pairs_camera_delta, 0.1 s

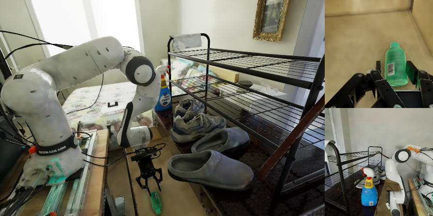R -36 403 760, 38 73 -57, -93 29 -24, 48. Camera 427, -7 -91 -42

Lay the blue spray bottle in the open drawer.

position x=-12 y=-77 z=-7 rotation rx=+6.8 ry=-0.8 rz=+1.7 grip=+10
